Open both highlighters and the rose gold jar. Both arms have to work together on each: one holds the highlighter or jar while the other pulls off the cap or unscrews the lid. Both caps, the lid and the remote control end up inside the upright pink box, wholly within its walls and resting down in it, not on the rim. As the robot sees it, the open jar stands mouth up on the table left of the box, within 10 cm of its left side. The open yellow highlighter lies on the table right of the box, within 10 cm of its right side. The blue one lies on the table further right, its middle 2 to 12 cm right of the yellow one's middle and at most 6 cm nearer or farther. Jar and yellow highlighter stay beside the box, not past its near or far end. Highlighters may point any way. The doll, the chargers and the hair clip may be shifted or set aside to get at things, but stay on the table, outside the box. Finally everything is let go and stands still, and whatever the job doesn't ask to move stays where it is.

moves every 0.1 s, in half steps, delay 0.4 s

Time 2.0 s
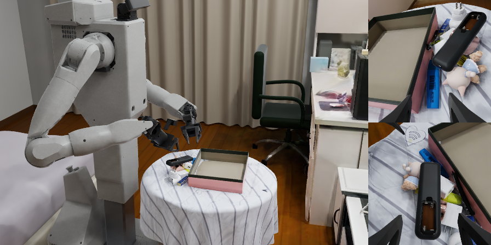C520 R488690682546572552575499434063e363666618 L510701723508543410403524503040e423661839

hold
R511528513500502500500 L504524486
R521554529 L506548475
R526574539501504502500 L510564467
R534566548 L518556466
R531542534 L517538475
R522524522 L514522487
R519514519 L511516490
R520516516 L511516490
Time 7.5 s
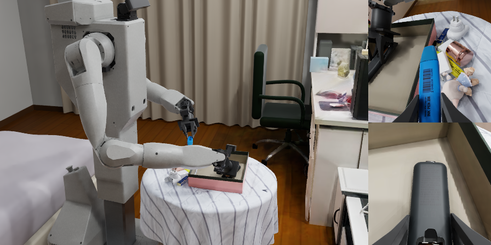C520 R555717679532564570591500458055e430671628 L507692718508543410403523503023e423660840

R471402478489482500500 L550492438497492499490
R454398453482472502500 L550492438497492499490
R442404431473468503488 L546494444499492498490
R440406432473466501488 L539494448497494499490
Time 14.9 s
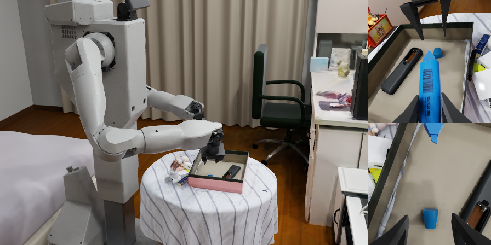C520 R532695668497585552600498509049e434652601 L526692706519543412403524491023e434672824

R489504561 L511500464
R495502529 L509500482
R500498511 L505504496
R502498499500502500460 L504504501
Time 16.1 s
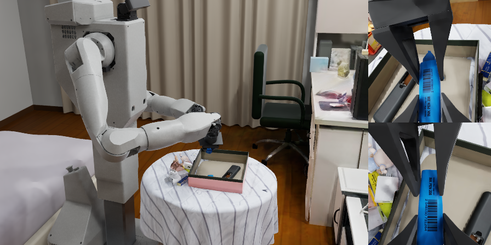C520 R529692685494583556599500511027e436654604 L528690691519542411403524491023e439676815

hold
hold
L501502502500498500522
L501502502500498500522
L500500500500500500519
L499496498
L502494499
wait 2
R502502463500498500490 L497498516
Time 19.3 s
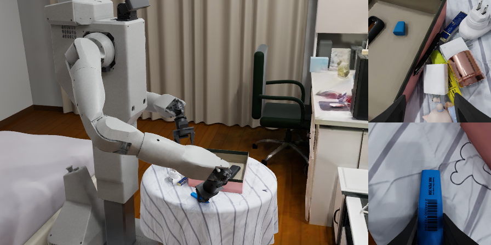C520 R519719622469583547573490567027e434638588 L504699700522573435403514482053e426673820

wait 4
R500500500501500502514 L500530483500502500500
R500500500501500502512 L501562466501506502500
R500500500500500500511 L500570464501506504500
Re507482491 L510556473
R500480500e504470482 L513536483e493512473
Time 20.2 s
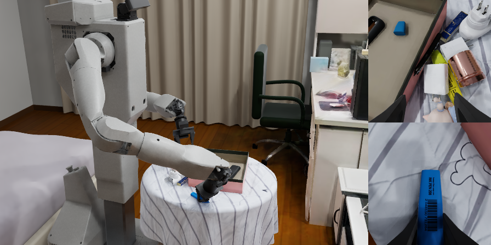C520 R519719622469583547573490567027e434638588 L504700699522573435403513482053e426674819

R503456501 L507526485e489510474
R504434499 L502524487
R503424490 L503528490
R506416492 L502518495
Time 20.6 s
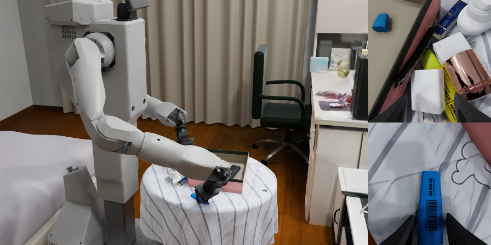C520 R518719623468582546573490568037e434636587 L505712694519573435402512485053e426676815

R504416494e494444466 L501508496
R493428515496504495527e486444465 L499500498499500498460
R486434526493508492527 L501500497499500498460
R476458546492510488515 L500500500500500500460e488504489
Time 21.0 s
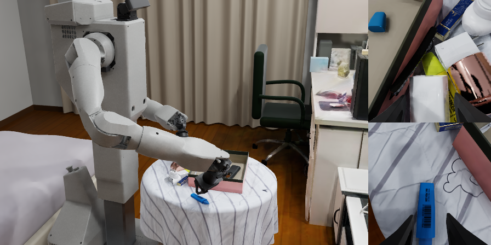C520 R518704623468582547573490568037e433628582 L505716692519574435402511485053e425678812

R465488557488510489500 L500500500499500498460e487504488
R455506566488510491500 L496468508497500499460
R452514570490510491500 L491440524
R454512569490510491500 L493414547501500502490
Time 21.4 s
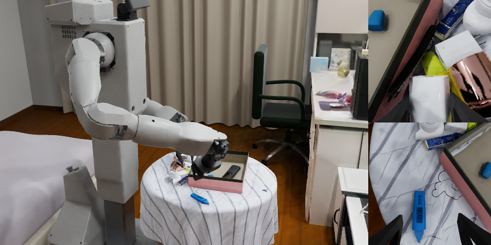C520 R518692629475586545575487565063e429622578 L505716692519574435402512485045e425678811

R455510566490510489500 L495414565505500502490
R458508568490510489500 L504444590508500506490
R457510570490508491500 L507472606510502511490e495466563
R457510570490510491500 L509494618513500514490e490462563
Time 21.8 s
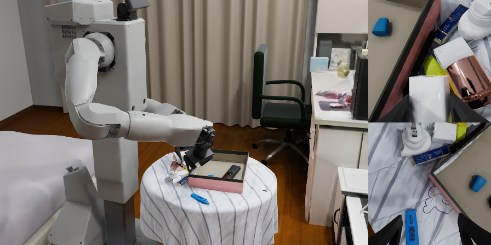C520 R510693643485591540579486560063e423622575 L504706695519573434402511485045e424676815

R459510570492510488500 L510502615513498514490
R457508572492508488500 L505532594511500513490
R457510572490508491500 L503562575510502509490
R462508568492510490500 L498582543506502506490
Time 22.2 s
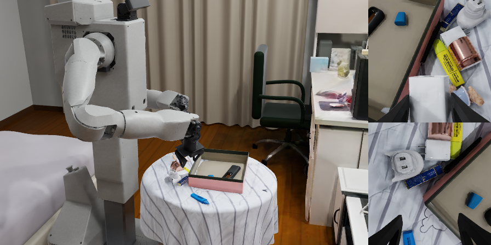C520 R504694656496594533582484555063e419624575 L507698714515577438401506484045e425670826

R467506569494508489500 L494586519
R470506559495506491500 L495558504e476512479
R473506552495504493500e507532519 L496532501e478512478
R479504543495504493500e507530519 L500520500
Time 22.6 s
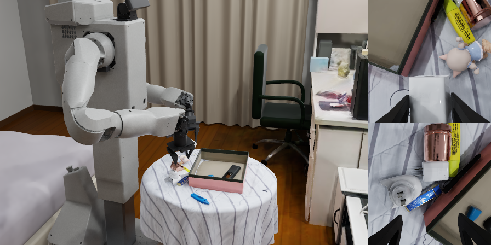C520 R496695669508597525585480549063e418628577 L508709729509582443401501485045e423666833

R475506543497504497500 L498522501
R484504527 L499516504
R492504513 L499508504
R497504503 L499504503
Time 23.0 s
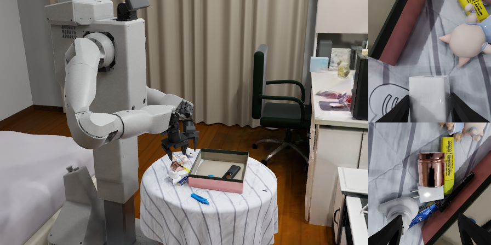C520 R492696677514597521586478547063e419632579 L507715729509582443401500485045e420667831

R496504501 L499504503
L499504503
L499502503
hold
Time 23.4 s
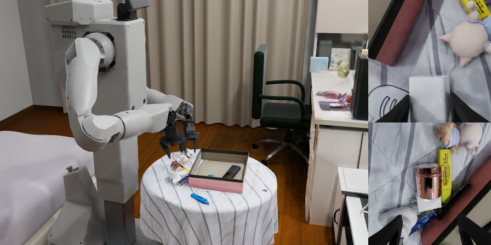C520 R491696680515597520586477546063e420634581 L508717729509582443401500485045e420667831

hold
R505532509499498498500 L498502501500500500514
R509566520499496498500 L498502501500500500514
R505580528501494502500 L500502500500500500514
R500570532501494504500
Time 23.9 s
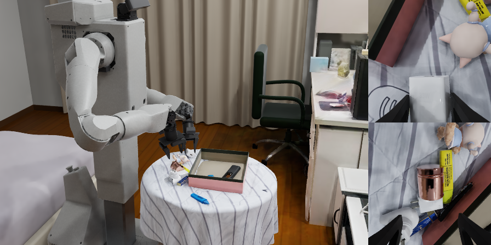C520 R491697680515597520586477546063e421635582 L508717729509581443401500485045e420667830

R505548521 L500462500
R505536515 L500426500
R506530511 L501396497502514482511
R505530509 L504390499505526466511e534470548
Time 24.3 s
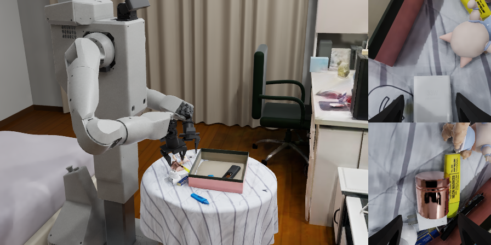C520 R491710683514597519585478548063e422639585 L508717729509582443401500485057e420667831

R503518508 L504404501507536459506e542462553
R498508505 L505416496506538458500
R499502504500498500460 L509434488508540457500
R499500504502498499460 L515446482508540457500
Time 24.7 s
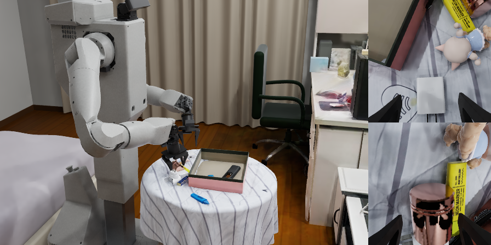C520 R493716685515597519585478548063e423642587 L507701729512582444401510493067e424664835

R499500503500500500460 L524454472508540455500
R500500500500500500460 L530458470508538455500
R496468495500500500460 L532464465508538455500
R492436488500500500460 L536466462505538454500
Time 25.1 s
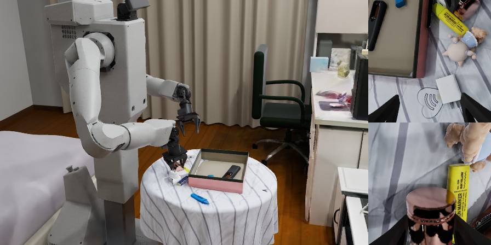C520 R493717686515597520584477549046e423643588 L509688727520580443409537520067e433657844

R491406480e482470472 L537470460506538456500
R508390463501504497490e480460467 L537474460508538455500
R545412459511508502490 L541476460508538455500
R571440460518508509490 L544474461506536456500
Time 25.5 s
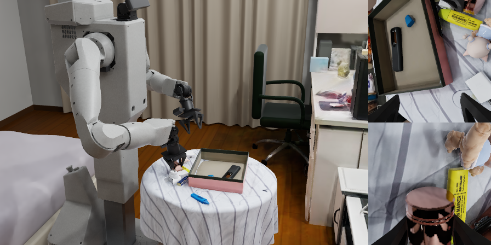C520 R490713688512597521584478551046e423642587 L514682720528574440435561545067e446654846

R599470455520510510490 L541476460506536458500
R611480459522512509490 L539476459506536458500
R612488463523512511490 L538478457506538456500
R611488472525510510490 L541478458508538455500
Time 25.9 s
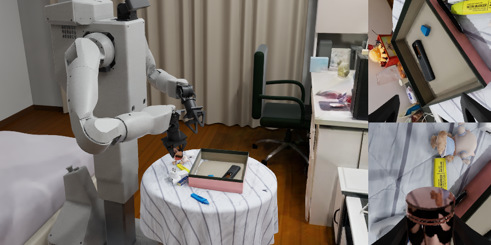C520 R499695680509595530587478544046e423637583 L521677710534567434476574562067e458652844

R611486472525510510490e545522533 L540484456508536457500
R612484469525512510490e549522536 L540484452506536456500
R600488476522512509490 L540496444506536458500
R583494482518508511490 L535506437506536458500
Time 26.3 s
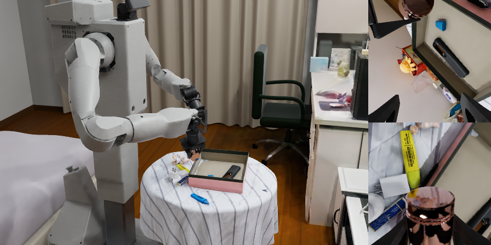C520 R520693672504589545592479534046e429637586 L528674701534560427518572567067e467652840

R566492488515504507490 L535518431506534462500
R560488490512506504490 L534526429505530465500
R536484494506504500490 L530524439503522473500
R518488496 L520518453502518480500
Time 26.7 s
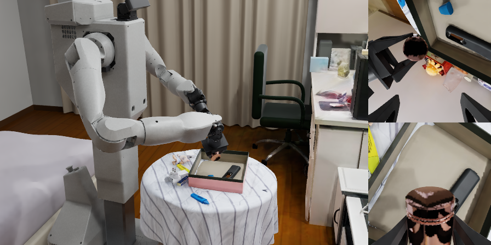C520 R536691667502583556595481524046e437639591 L534674691532554422552559562067e475653835

R504494501 L510506475500510489500
R502494499 L506498492
R502494499 L504496499
R502494499
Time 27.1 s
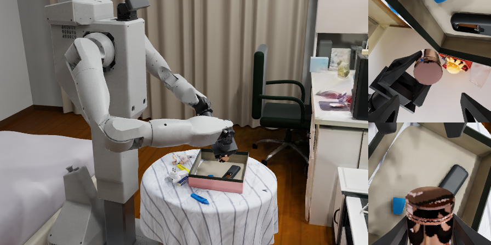C520 R543691666502580560596482521046e441640594 L538680679528550418573545552067e482656827

R502496499
R502496499
hold
hold
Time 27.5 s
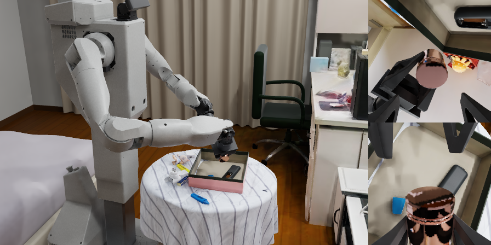C520 R544690666502580560596482521046e441640594 L539680678528549418575543551067e483656825

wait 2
L507520478
L515538459
L515536450
L509520452
L506506475
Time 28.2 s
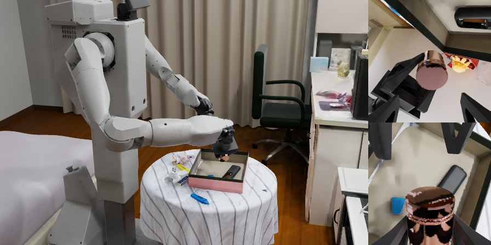C520 R544690666502580560596482521046e442640594 L540681678528550418574543551067e484657823

L502496489
L501498497498500501460
L502498499498500501460
L502498499498500501460
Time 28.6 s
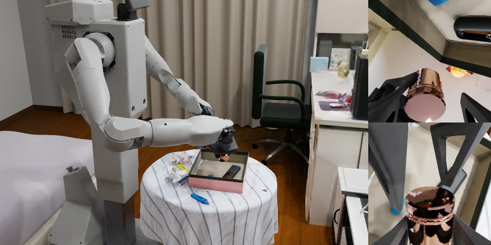C520 R544690666502580560596482521046e442640594 L541687670527551418574543551067e485660817

L502498499500500500460
L500498500500500500460
L500498500500500500460
L502498499487478534490
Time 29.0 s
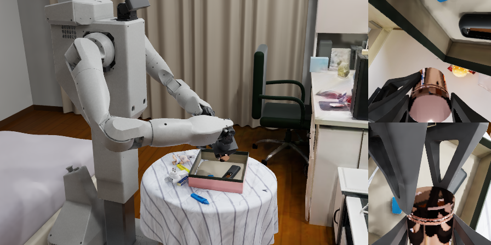C520 R544690666502580560596482521046e442640594 L541687670527550418574544551045e485661816

L500498500486476539490
R497502497 L499500496480464553490
R496504501 L492506496487474541490
L497504499480464558490
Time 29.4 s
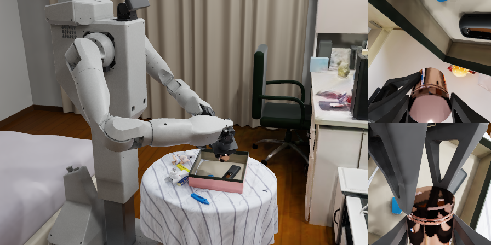C520 R544689666503579561596481520046e442640594 L542687670526551418568550553045e483662815

R496502501 L493506498473452579490
L501504502468440596490
R495504498 L493512498470440595490
R497502499 L493514498470442595490
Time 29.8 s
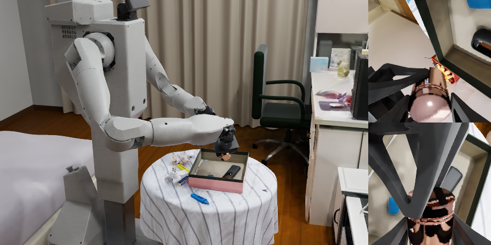C520 R544689666502579561596481521046e442640594 L541686670527550417534575556045e474670809

L495510498471444588490
L496510499484464557490
L493506509495486523490
L490498525
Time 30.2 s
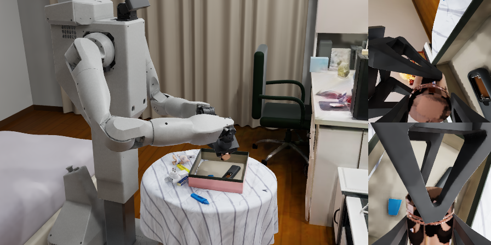C520 R545689667503579561596481521046e442640595 L542685669527548417457583534045e460678799

R504496501 L490494539504500501490
L492496549508500499490
L490516574522504503490
L486532594535510505490
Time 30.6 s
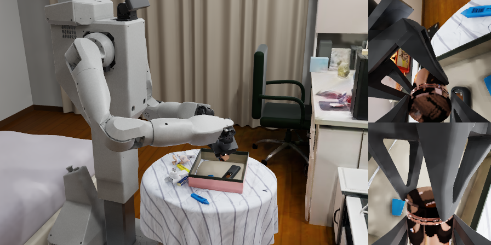C520 R544690667501579561596482522046e442640595 L541684671528549417432571519045e451682794

L495554576541510503490
L500572549541510503490
L497582516539510503490
L499586503540510505490
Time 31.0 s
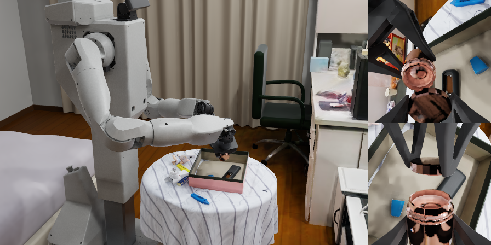C520 R544689667501579561596482522046e442640595 L539687684524560424432566531045e453680800

L505582502537508504490
L509572501533508503490
L506550500517504500490
L503532497
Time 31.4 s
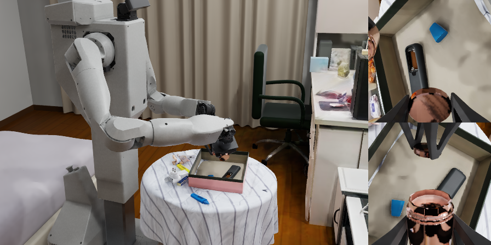C520 R544689667501579561596482522046e442640595 L537704691518580443433552553045e460676805

L497518499
L491510499
L495504498
L495502498
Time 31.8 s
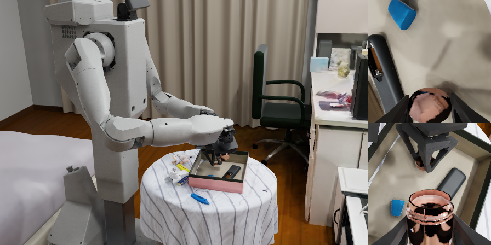C520 R544689667501579561596482522046e442640595 L540715691516588455434544561045e465676802

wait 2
L498502501503502501514
L500500500503502501514
L502500499500500500513
hold
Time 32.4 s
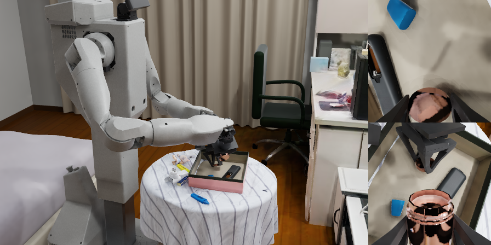C520 R544689667501579561596482522046e442640595 L539716691516588455434543561045e465676802

hold
hold
hold
L499468498492508490500
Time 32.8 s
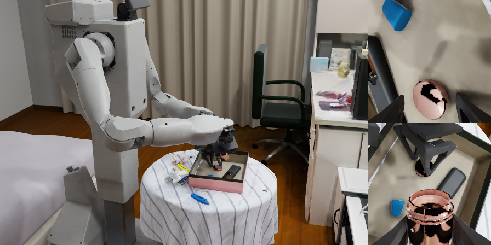C520 R544689667501579561596482522046e442640595 L538716691515588456434542562057e465676802

L499436498484516478500
L501412497477520470500
L503416503479520469500
L498426494479522471511
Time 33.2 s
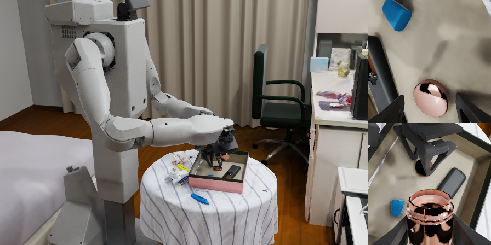C520 R544689667501579561596482522046e442640595 L538715690516587454436544562057e464676804

L497432484479522469511
L497436473477522470506
L496440472477522470500
L504458456480520473500
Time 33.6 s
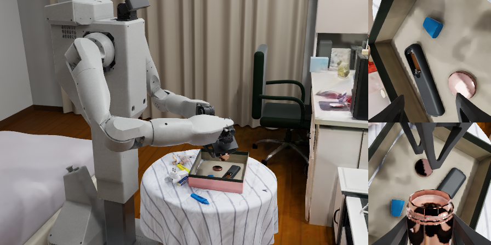C520 R544689667501579561596482522046e442640595 L539697688525573437457567561062e464673810

L509472442483518474500
L514502438491510486500
L522518442
L520522453
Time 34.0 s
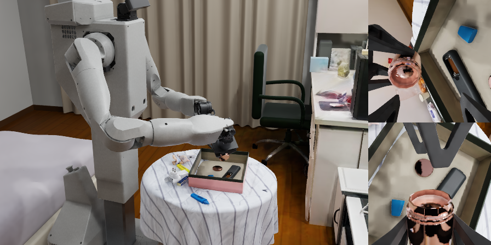C520 R544689667501579561596482522046e442640595 L539685681529555422483584552067e465672812

L514518461
L510506480
L507502495
L503500501500500500460
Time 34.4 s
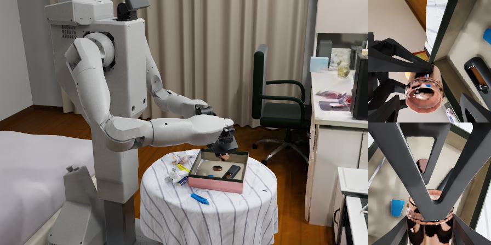C520 R544689667501579561596482522046e442640595 L542688670528551418490586550067e467674806

L501500502500500500460
L501500502500500500460
L501502502500500500460
L501502502500500500460
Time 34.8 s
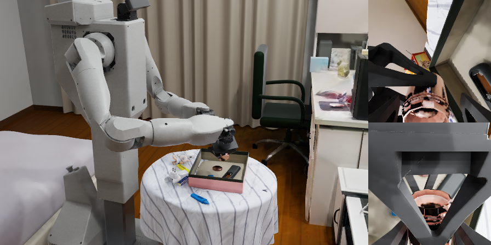C520 R544689667501579561596482522046e442640595 L543689667528550418490586549053e468675803

L501502502500500500460
hold
hold
hold
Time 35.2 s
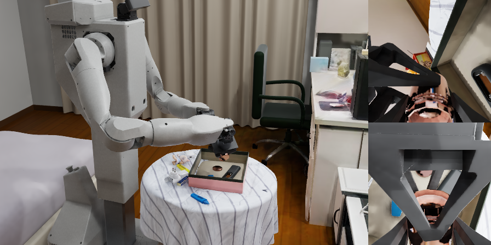C520 R544689667501579561596482522046e442640595 L543688667528549417490587548046e468675803

hold
R500500500500500500516
R500500500500500500516
R500500500500500500515
hold
L499496496
L499496496
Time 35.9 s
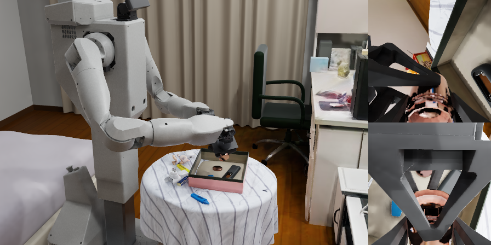C520 R544689667501579561596482522058e442640595 L543688667528549418490587549046e468675803

hold
R503500490 L491482529
R504500480 L482466557503500501490
R505500473 L488470587515494507490
R504500469 L498486598531490515490
R481498477494498500500 L505496587534488518490
